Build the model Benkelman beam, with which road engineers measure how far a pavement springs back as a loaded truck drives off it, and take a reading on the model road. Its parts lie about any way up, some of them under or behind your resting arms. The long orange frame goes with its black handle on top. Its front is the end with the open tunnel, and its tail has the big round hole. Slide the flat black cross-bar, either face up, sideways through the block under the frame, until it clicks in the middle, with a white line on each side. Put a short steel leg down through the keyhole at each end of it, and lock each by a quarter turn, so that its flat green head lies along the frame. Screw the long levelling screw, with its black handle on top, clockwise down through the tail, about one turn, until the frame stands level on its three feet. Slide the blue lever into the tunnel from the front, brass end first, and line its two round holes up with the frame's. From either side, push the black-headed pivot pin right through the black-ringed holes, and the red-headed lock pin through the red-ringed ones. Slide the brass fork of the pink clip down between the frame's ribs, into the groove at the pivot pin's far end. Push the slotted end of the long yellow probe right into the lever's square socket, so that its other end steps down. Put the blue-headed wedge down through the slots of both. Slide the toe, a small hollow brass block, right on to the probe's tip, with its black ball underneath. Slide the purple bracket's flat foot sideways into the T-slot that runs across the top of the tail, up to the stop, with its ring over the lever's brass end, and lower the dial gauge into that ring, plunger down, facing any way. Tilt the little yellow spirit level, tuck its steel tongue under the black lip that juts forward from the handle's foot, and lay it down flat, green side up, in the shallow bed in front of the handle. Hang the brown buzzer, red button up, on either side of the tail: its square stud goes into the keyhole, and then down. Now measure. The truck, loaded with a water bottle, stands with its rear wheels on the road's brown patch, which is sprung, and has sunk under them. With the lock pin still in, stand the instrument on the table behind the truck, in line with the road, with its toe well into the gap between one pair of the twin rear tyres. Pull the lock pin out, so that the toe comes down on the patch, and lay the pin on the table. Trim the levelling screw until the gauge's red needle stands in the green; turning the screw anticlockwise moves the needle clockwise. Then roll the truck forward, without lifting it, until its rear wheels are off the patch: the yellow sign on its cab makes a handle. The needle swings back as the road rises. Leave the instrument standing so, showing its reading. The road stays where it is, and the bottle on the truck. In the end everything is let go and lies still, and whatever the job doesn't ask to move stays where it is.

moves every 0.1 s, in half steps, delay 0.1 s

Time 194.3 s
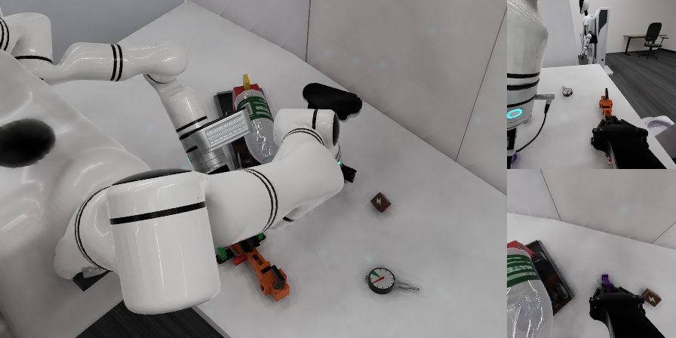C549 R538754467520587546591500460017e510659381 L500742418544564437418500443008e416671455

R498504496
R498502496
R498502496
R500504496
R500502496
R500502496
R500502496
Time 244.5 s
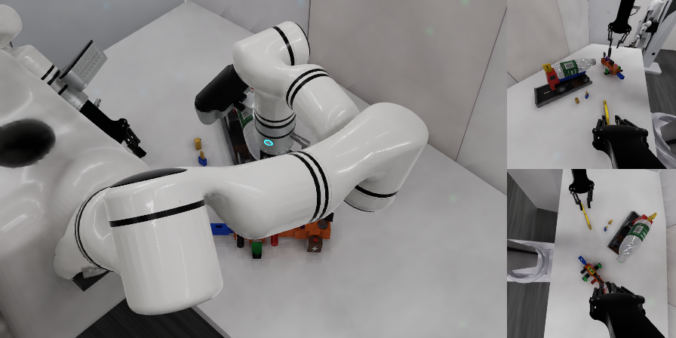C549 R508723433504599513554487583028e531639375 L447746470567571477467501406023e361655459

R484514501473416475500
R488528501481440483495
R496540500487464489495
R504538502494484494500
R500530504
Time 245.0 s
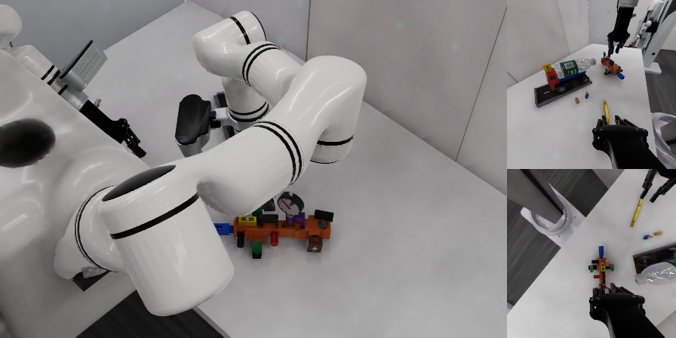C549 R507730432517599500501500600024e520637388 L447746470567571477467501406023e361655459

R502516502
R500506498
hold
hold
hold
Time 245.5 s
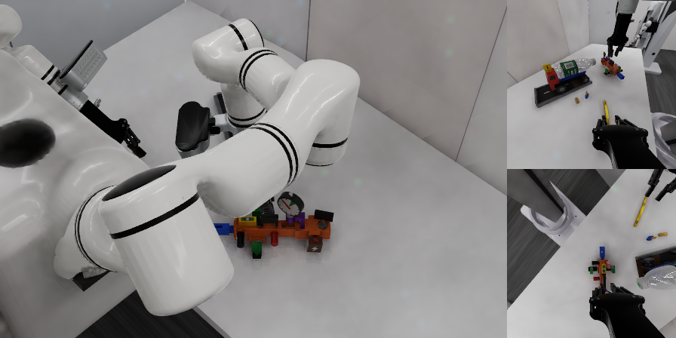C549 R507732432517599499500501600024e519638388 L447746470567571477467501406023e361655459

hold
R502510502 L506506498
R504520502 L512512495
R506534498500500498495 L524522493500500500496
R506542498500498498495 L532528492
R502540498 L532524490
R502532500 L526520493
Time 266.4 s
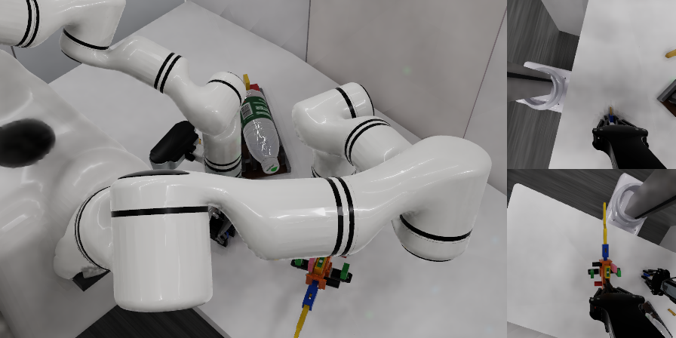C549 R530729412506599516406500534008e543630352 L488755433499600500550500586011e442656452

L500500498500500500490e506488506
L502500500500500500493
L504500502500500498493
L500500500500500500493
hold
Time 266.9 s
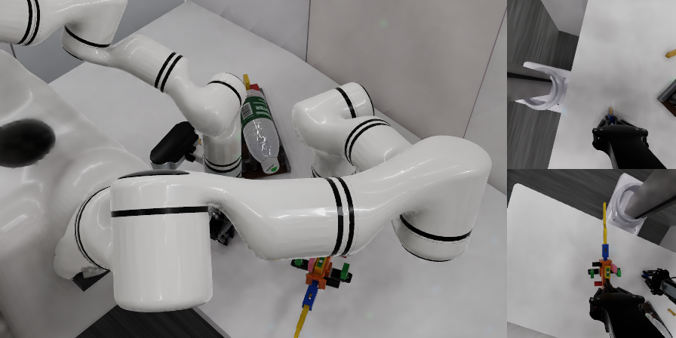C549 R530729412506599516406500534008e543630352 L488756433499600500551500586007e443655452

hold
hold
hold
hold
L500492500
L500484500
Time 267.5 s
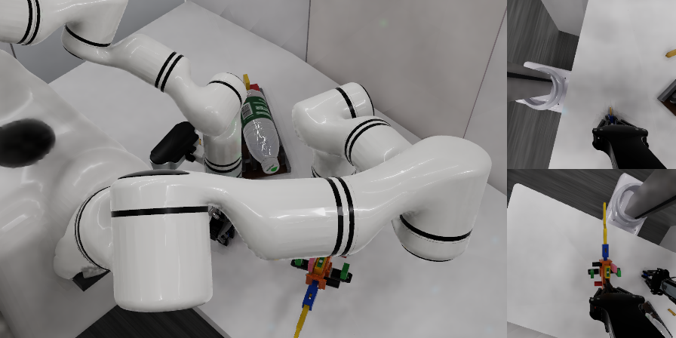C549 R530729412506599516406500534008e543630352 L488755433499600501551500586007e442654453

L496464496498500496493
L494446492496500494493
L475432485491500480493
L460424470484500469493
L446426471480502459493
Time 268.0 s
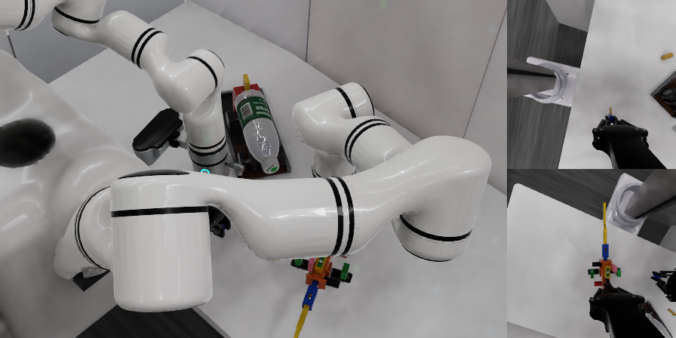C549 R530729412506599516406500534008e543630352 L485743428510599495551500586007e434652462

L451426473475500451493
L453432480473498451493
L463436490475498451493e305496520
R498500502500506500493 L474444499475498451493
R494498504502512500493 L480448505473498451493
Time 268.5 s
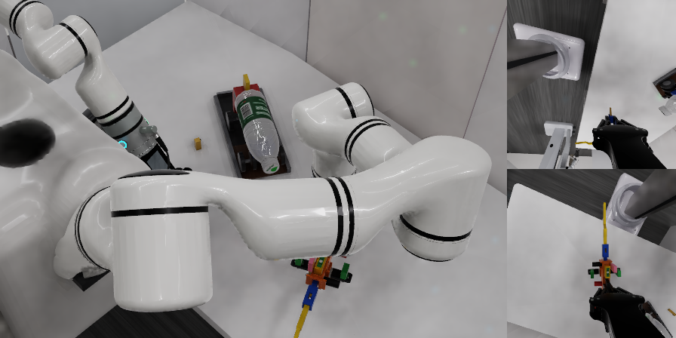C549 R530729412506599516406500535008e543630353 L476724420551582472552497585007e394652476

R482494509502526500493 L487452515473496451493
R471492512500540502493 L491454518473494451493
R461490518500550502493 L504458532473494451493
R457488520502556502493 L518456539473498447493
R453488520502558502493 L533458548475502443493
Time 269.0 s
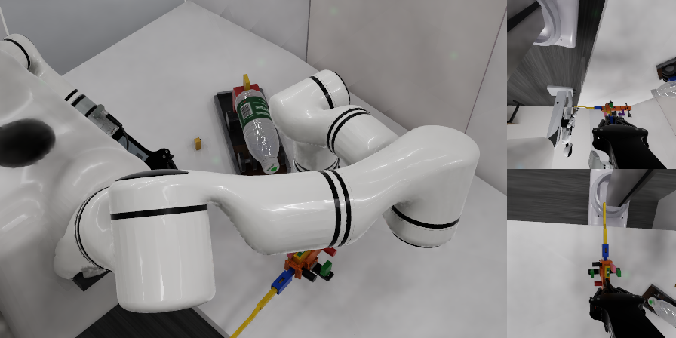C549 R525727414510598514426498567008e541632358 L475713424579545459548496588007e375641476

R455488518502558502493e473532549 L538462544475504441493e539590476
R457488520502558502493e469534550 L533484526480504455493
R455490516500560502493 L525502515484504469493
R455490516500560502493 L514510501491502484493
R455488518502560502493 L508512492496502494493e499538472
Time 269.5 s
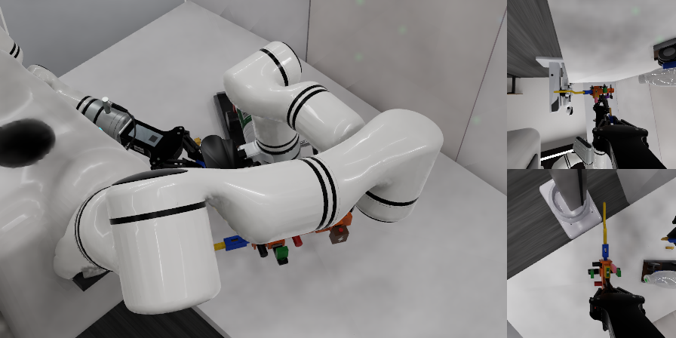C549 R514724419514599509476495597008e535638370 L482710435589506454546493588007e385656472

R457488518500560502493 L502508492e483524477
R457488518500558502493 L498508498
R457488516500556502493 L500502496
R457490512500552502493e458520536
R468492508500536500493e467518524 Le487506491
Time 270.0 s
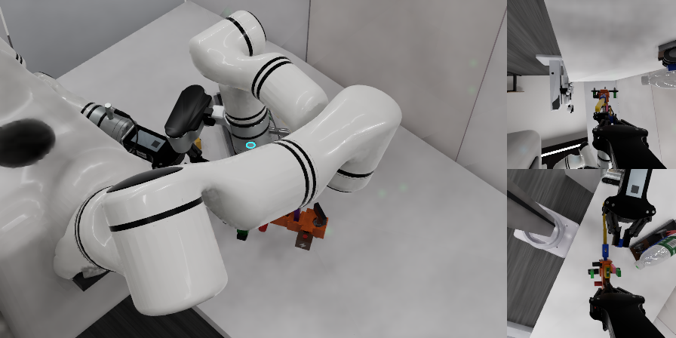C549 R505720424515599502533493594008e526640381 L482711434588504453547494588007e385661468

R478498503500522500493 Le485508489
R492498500500510500493
hold
hold
hold
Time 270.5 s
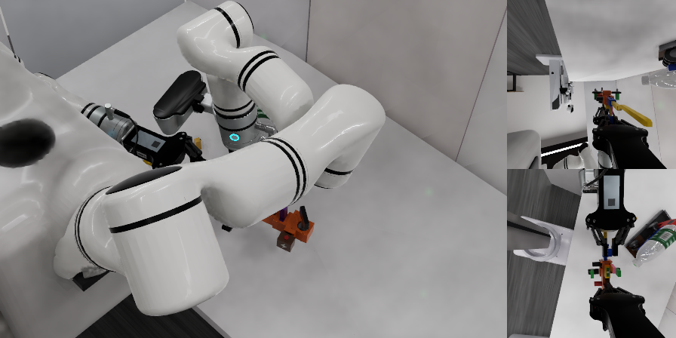C549 R501720425514599500546493588008e522642384 L482711434588504453547494588007e384661467

hold
hold
hold
hold
hold
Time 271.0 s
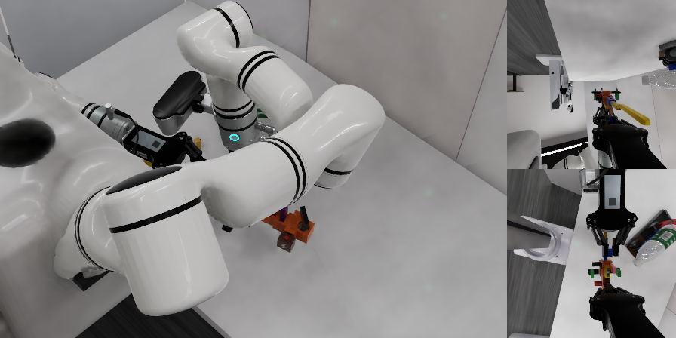C549 R501720424514599500546493588008e522642384 L483711434588504453547494588007e383662467

L500500500
L500502500
L500502502502500500493
L498504502
L498508504
L498510502
L500510500
L500512498
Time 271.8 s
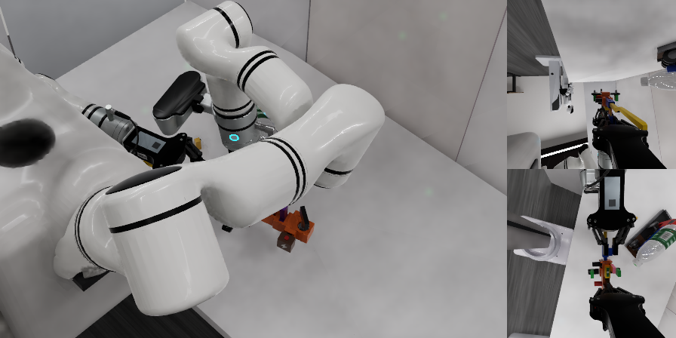C549 R501720424514599500546493588008e522642384 L482712435589504454547493588008e384662466

L500514500
L500512498
L500510500
L500510500
L500512498
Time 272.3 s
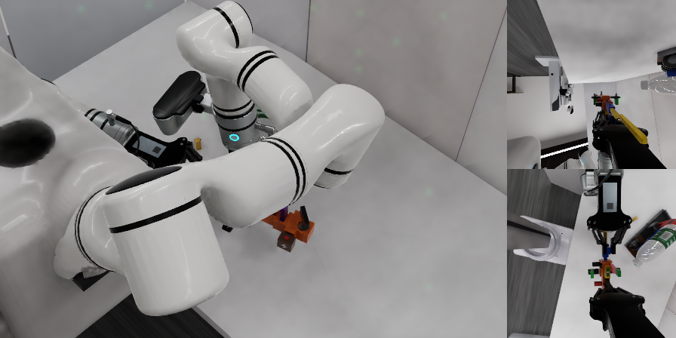C549 R501720424515599500546493588008e522642384 L482715435589504454546493588008e386665465

L500512498
L500510498
L500508500
L500504500
hold
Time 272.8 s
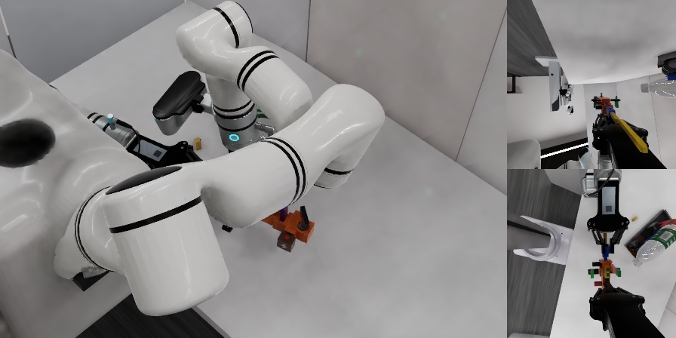C549 R501720424515599500546493588008e522642384 L482718435589504454546493588008e387666463

hold
hold
hold
hold
hold
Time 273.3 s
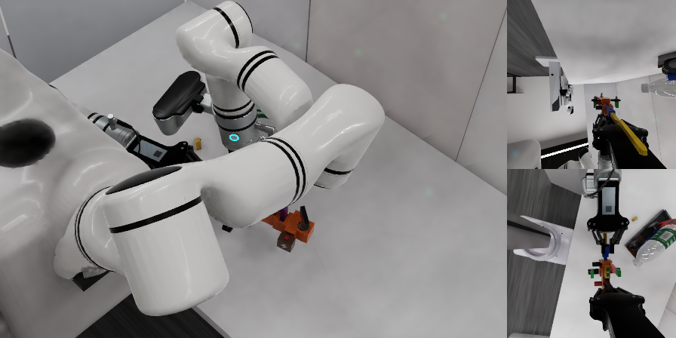C549 R501720424515599500546493588008e522642384 L482718435588504454547493588008e388666464

hold
L500500500502500502514
hold
L498500502
L498500500500500500495
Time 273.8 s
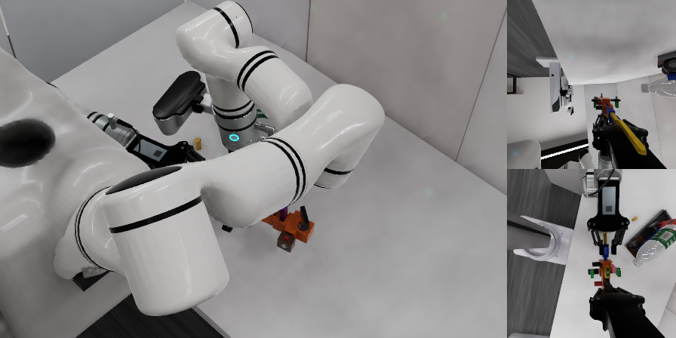C549 R501720424515599500546493588008e522642384 L482718435588505453547493588019e387666464

L492500502500500500493
L488500505
L473500513
L461500522
L465500520
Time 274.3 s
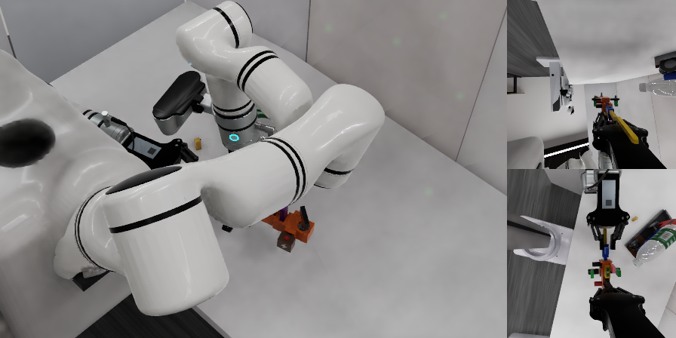C549 R501720424515599500546493588008e522642384 L479717437588505453547493588014e386665464

L477500513
L487500513500498506500
L493502518499494512500
L494502538499486526500
L493506556500478540500
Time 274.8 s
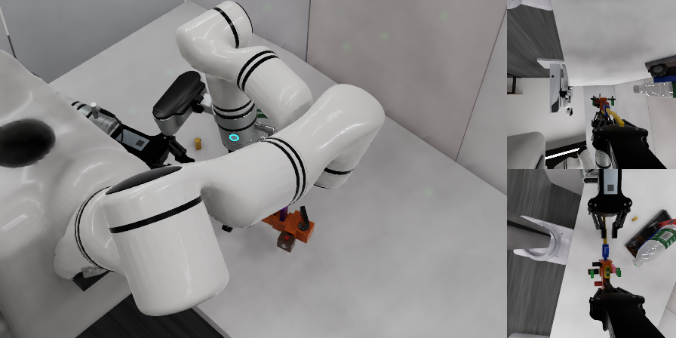C549 R501720424515599500546493588008e522642384 L475717441589510456545496589014e381660467

L486512575500472548504
L484520583501468552500
L484528583503466552505
L486534581503466550500
L486540579502462548500e488464505
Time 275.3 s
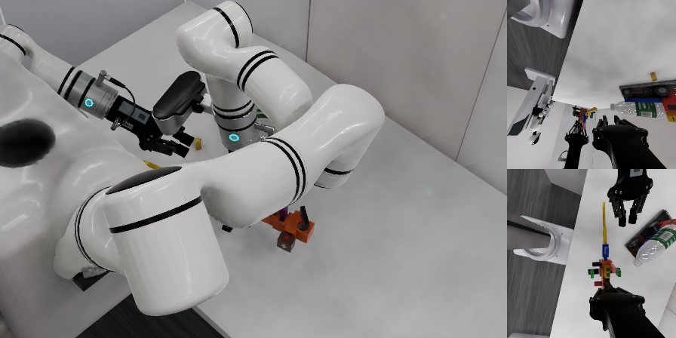C549 R501720424515599500546493588008e522642384 L473722458586547479518511598018e370641474

L488542577502460548500e498486502
L484552569502460546500
L485558567502460542500
L489564557502458538506
L491566555506460536506e566560503
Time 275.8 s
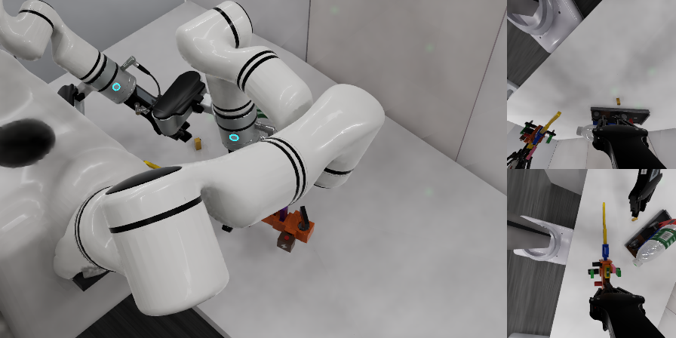C549 R501720424515599500546493588008e522642384 L469735479562578509476508597020e372642474

L498548536505474526505e562536507
L503528526505488516500
L503512510500492506500
hold
hold
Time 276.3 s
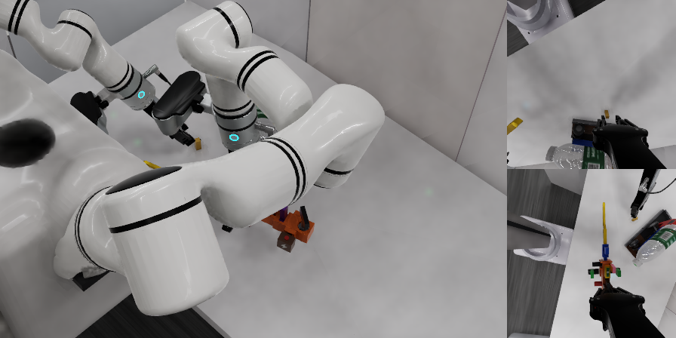C549 R501720424515599500546493588008e522642384 L468745486545587521458500591026e382651474

hold
hold
L504506502
L508516504
L516528507500502500495
L520534505500502500495
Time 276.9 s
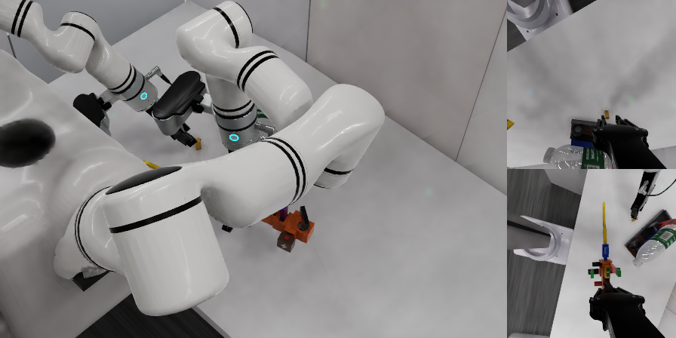C549 R501720424515599500546493588008e522642384 L469747487545587521458500591025e384652474

L518532505
L516526501
L512518501
L508510498
L504506498500500500495
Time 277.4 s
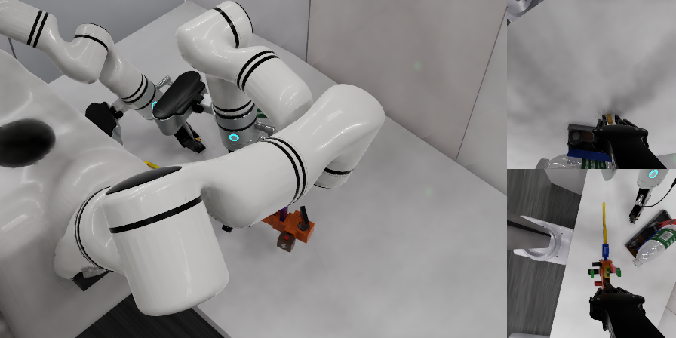C549 R501720424515599500546493588008e522642384 L473753488545587521458500591021e388656473

L502504500500500500495
L500504500500500500491
L500504502500500500494
L500502500500502500485
L500502500500502500488
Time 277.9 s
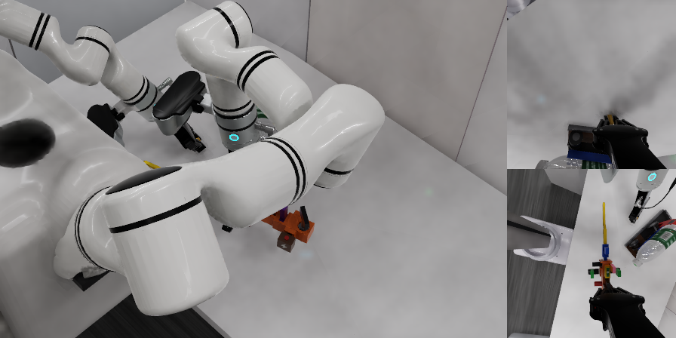C549 R501720424515599500546493588008e522642384 L473754488545587521458500591011e389656472

L500502500500500500490
L498502502500500502490
L498500500500500502490
hold
hold
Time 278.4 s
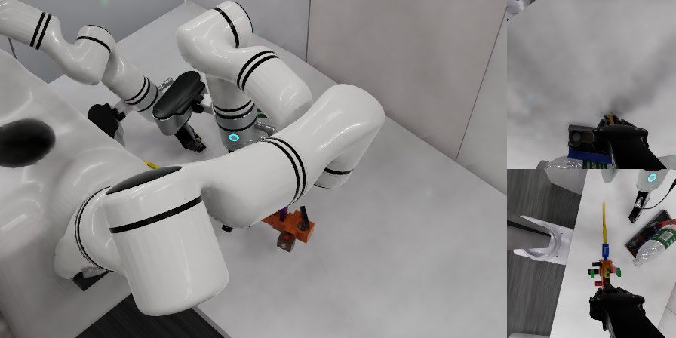C549 R501720424515599500546493588008e522642384 L474754488545587521459500591010e389656473

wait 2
L500492500
L500482500
L500462498496494496490
L498448496492490494490
L483452483471472485490
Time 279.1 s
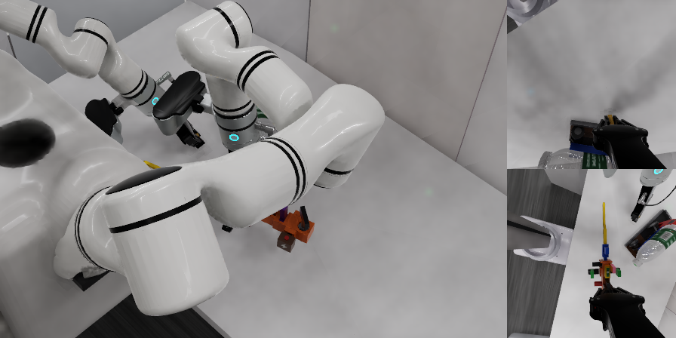C549 R501720424515599500546493588008e522642384 L473749487546587520456502590010e386654473

L472460471455454478490
L460468464443442477490
L460470458435436475490
L458470458429434478490
L458470458427436482490
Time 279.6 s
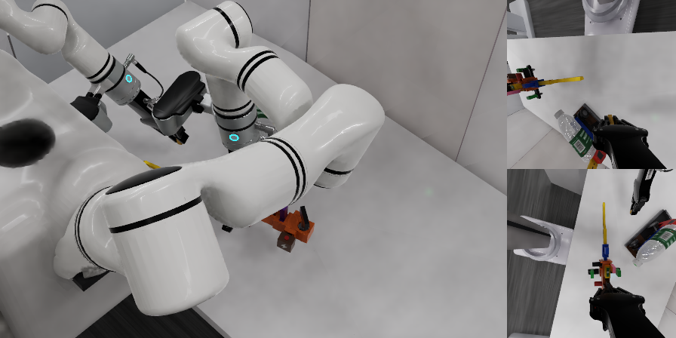C549 R501720424515599500546493588008e522642384 L466740478557582502428549549010e371649470

L460468460425438486490e440490461
L460470462423438490490e441510447
L458472454418440494490
L459472450416446496490
L462470454414448500490
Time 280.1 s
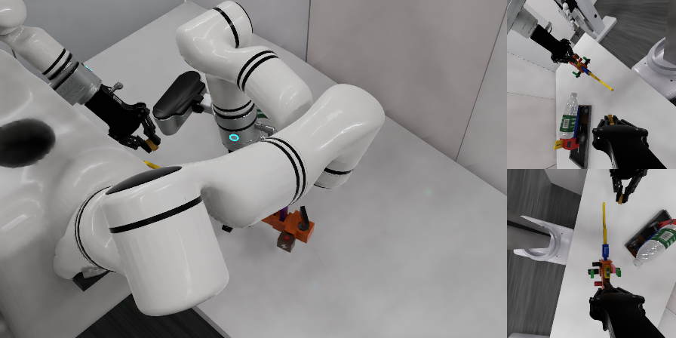C549 R501720424515599500546493588008e522642384 L456732467567572484427563474010e357647461

L462470454414450504490
L470472458422458506490
L476474461428464506490
L500484468454476502490
L519494473476488501490
